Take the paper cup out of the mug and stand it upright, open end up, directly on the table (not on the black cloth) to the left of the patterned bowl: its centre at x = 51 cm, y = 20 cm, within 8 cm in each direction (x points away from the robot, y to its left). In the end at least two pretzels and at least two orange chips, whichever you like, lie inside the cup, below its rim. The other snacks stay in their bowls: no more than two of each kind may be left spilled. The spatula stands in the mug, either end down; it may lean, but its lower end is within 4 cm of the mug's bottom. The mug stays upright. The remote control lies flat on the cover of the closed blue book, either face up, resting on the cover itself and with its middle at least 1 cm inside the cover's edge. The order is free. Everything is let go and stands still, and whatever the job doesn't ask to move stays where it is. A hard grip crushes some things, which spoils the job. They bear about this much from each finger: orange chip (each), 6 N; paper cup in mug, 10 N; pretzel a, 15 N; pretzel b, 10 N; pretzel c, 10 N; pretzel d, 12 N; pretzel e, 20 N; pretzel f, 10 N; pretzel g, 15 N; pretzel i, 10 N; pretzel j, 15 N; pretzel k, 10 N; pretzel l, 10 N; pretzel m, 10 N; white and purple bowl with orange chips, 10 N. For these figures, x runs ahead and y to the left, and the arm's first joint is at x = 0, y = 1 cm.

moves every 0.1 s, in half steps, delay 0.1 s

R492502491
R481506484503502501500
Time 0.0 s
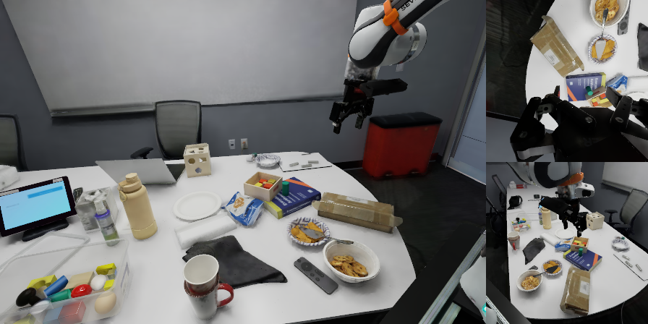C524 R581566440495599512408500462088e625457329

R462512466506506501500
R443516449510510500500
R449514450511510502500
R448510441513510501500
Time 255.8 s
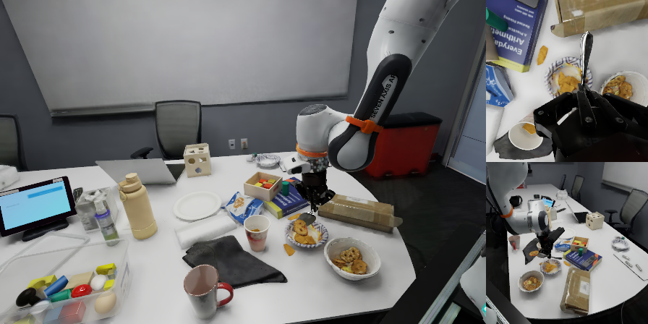C524 R549622416510599511574500432007e601469365

R449516532497516502493
R449516532497516502493
R451516531497514502493
R453518530494514502493
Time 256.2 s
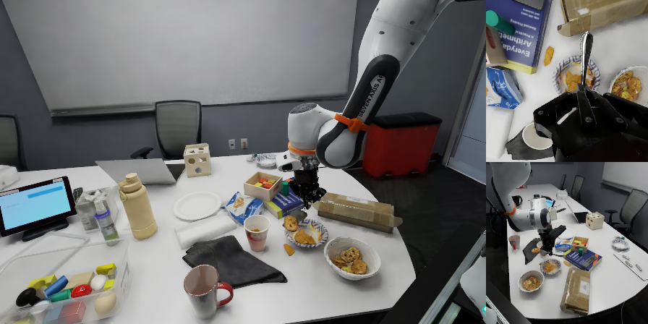C524 R544622419511599511569500428007e599470367

R454518529494512502493
R455520531495512503493
R455520531497510502493
R457522529497510502493
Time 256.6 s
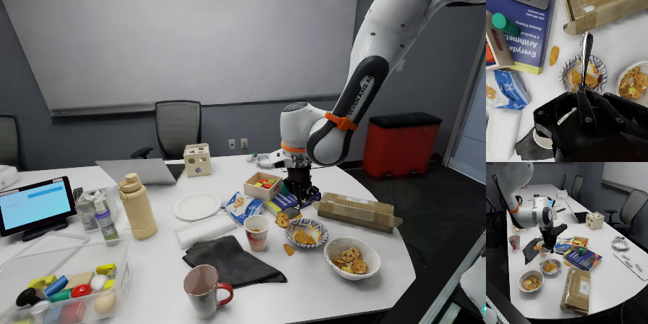C524 R540622422511599510566501425007e597472369

R457522529497510502493
R457522529497510502493
R458522531497510502493
R460522530497510502493
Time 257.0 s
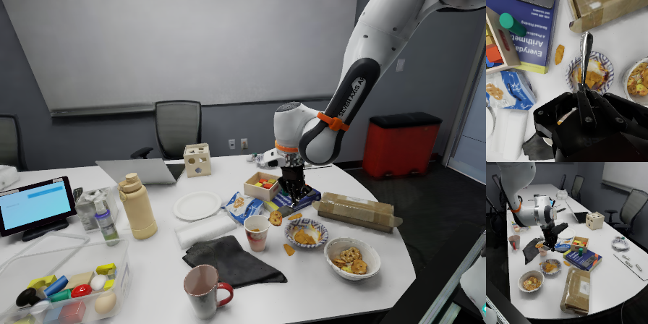C524 R535622425511599510564501423007e595474371

R463522530497510502493
R466522528497510502493
R471522525496508501493
R473524524496508501493
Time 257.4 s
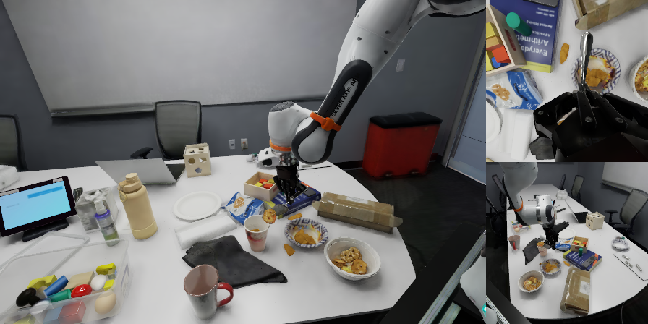C524 R532622427510599510561502421007e594476373

R473524524496508501493
R478522520497506502493
R480522521497506502493
R482522520497506502493
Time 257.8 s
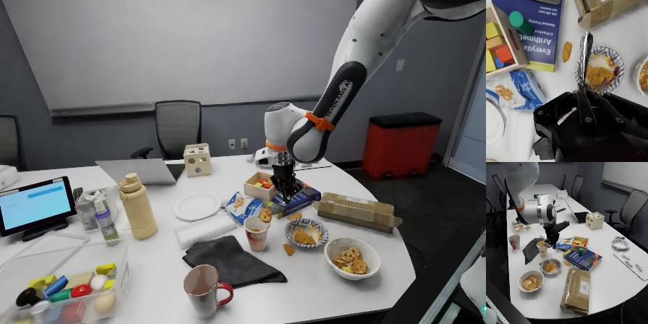C524 R530622428510599510560502420007e593477374

R484520519496506501493
R485520517496506501493
R487520516496504501493
R487520513
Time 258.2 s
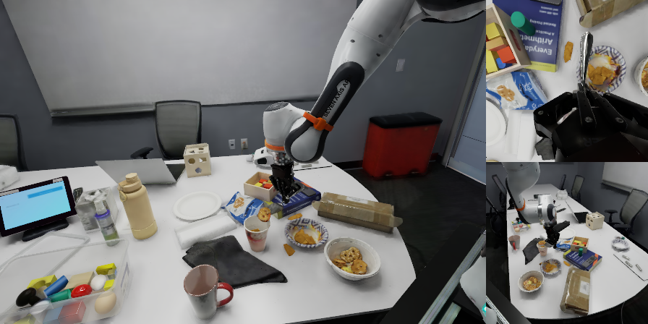C524 R529622429511599510559502419007e592477374

R489522512
R489520512
R489520512
R489520512
R489520512
R491520511
R493518512
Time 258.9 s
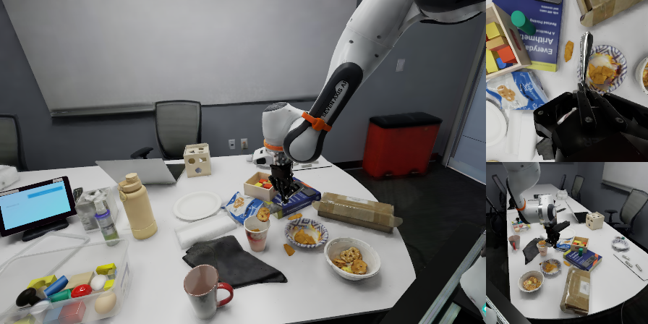C524 R528623430510599509558501419007e592478375

R495514511
R497508507
R497506507
R499504506
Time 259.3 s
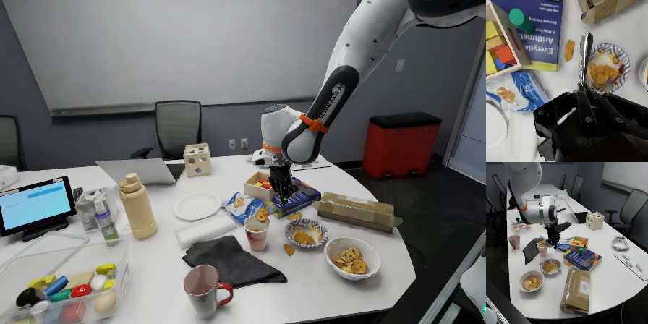C524 R528625430510599508557501418007e591479376

R499504506
R501504504
R501504504
R501504504
R501504504
R501504504
R499504503
R499504503
hold
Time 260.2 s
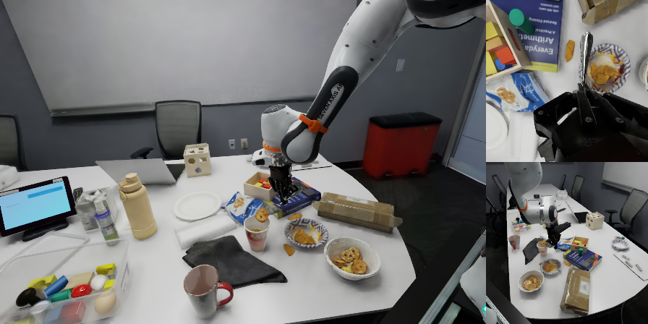C524 R528625430510599508557501418007e591480376

hold
hold
hold
hold
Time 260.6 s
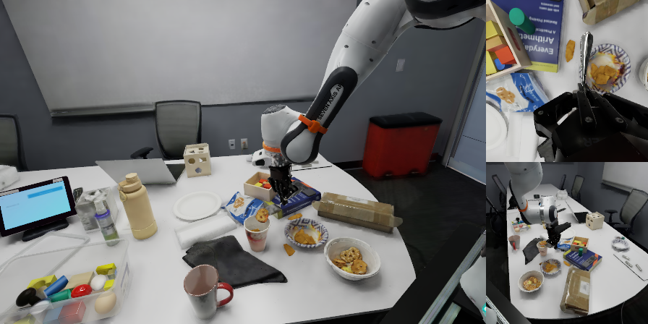C524 R528625431510599508558500418007e591480376

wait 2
R497498499
R497498499502500499493
R494498499505500497493
R494498499505500494493
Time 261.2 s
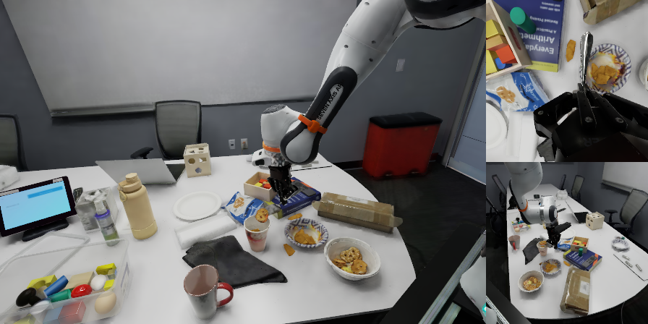C524 R527625431510599508558500419007e590480376

R494496499509502492493
R494496499510502490493
R494496502512504489493
R494496502512504489493
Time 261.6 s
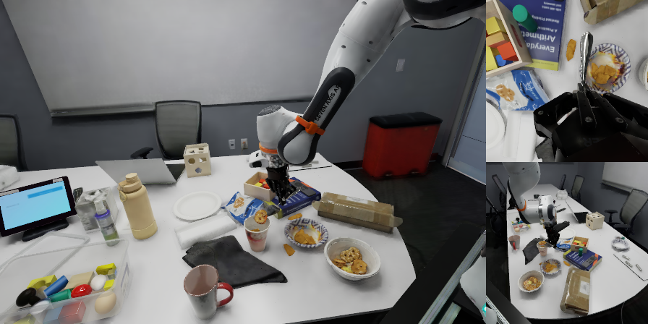C524 R526625430514598511559500419007e588480375

R495496503514504488493
R493496505515504490493
R495496503515504490493
R496494505514504488493
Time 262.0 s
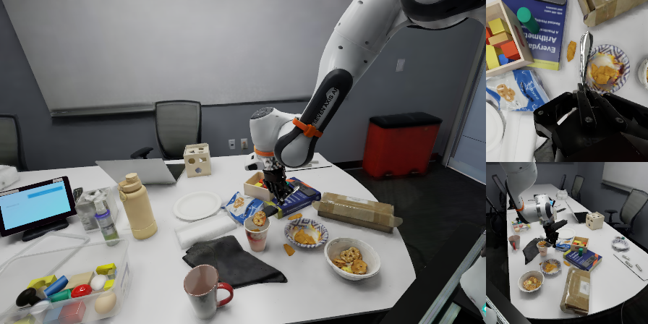C524 R524624429519597515559501420007e585480373

R498492504515504487493
R497490507515504487493
R497490507517504486493
R499490506517504486493
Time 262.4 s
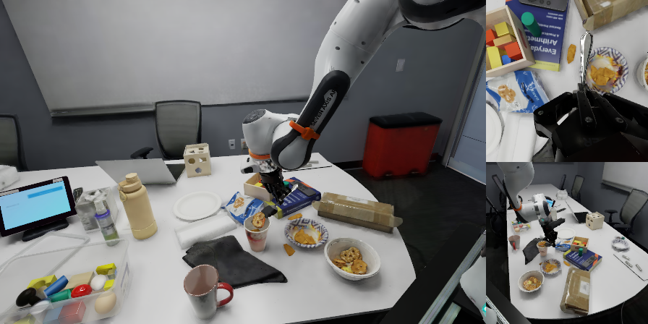C524 R524623429525595520560501420007e583481371

R499490506517504486493
R499490506517504486493
R497490507518504488493
R498490508518504488493
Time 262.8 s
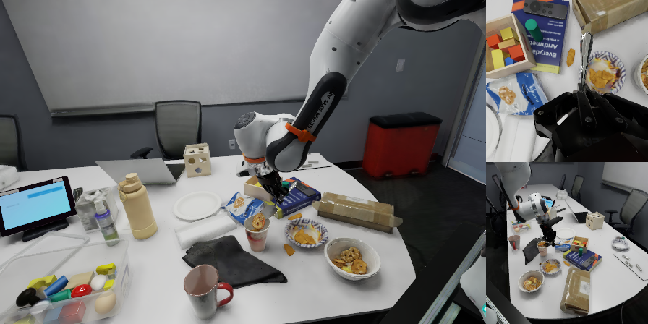C524 R523621428532591525560501420007e580481369

R498490508518504488493
R498490508518502488493
R497488507520502486493
R497488507520502486493
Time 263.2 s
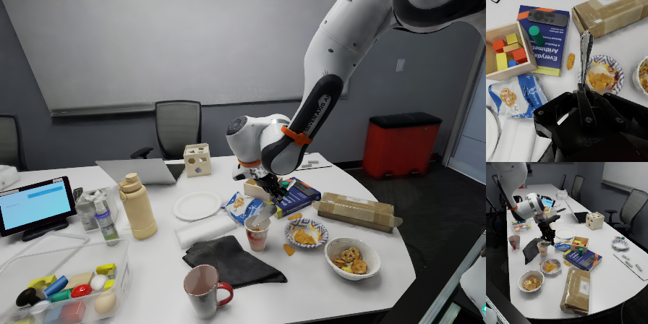C524 R523619427538588530560501420007e577482367

R496488505520502486493
R496488505520502486493
R496490508520502486493
R496490508520502486493
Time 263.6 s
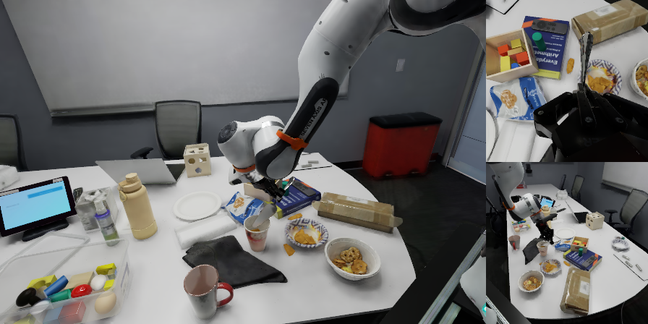C524 R522617426544582536561502421007e574483365

R496490508521502488493
R493488507523502487493
R493488507523502487493
R493488507523502487493
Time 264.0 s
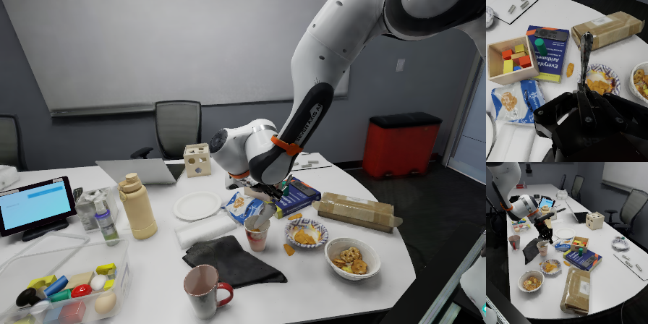C524 R522616426550576541561502421007e571485363

R493488507521502488493
R493488507521500488493
R494488509521500488493
R494488509521500488493
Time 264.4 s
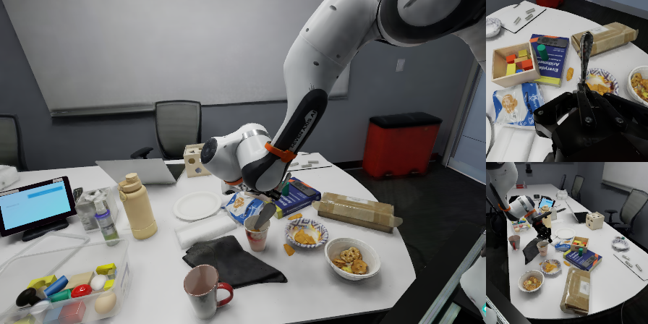C524 R521614424555570546562502422007e568488361

R494490509519502489493
R493492512519502492493
R497492514517502496493
R499490516513500498493
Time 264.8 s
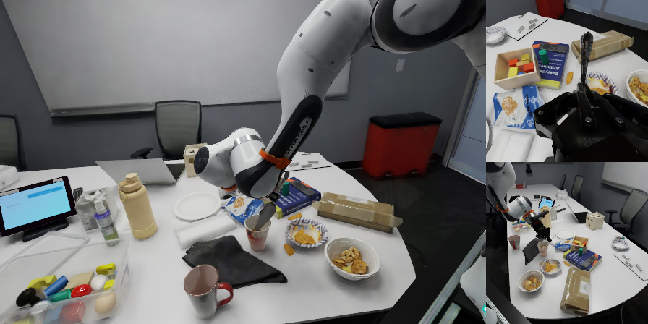C524 R520613424559564549562503422007e565490360

R504482517510500500493
R508474519511500502493
R512464518510500500493
R515454519508500502493
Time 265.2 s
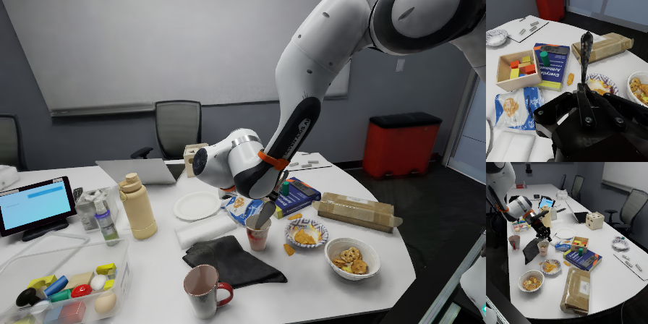C524 R521612425559563550562503422007e565490360

R519446516508500502493
R520442515507500503493
R523446513506498501493
R527450511
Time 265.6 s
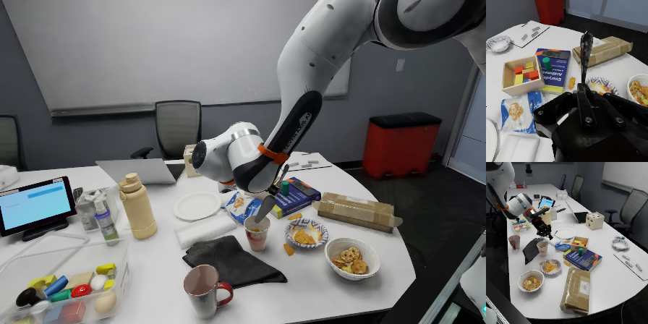C524 R521606427559563550561505421007e566488359

R528460505
R527466504
R524474503
R521480502
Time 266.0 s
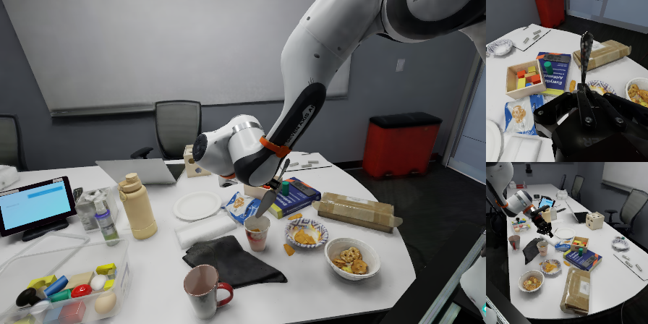C524 R522603427559563551561505421007e568485358

R519484504
R519486504
R517486503
R512488504
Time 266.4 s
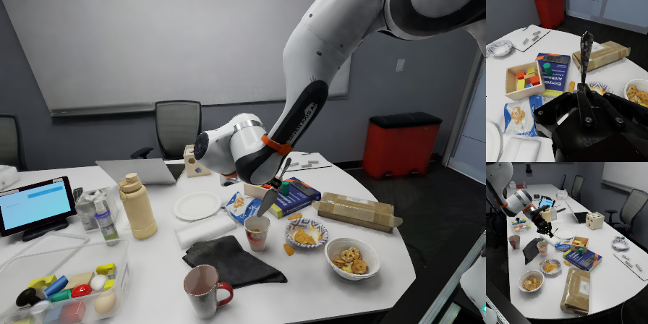C524 R523602427560562550561505421007e569485358

R509490503
R509490503
R508490504
R508490504
R508490504
R508490504
R508490504
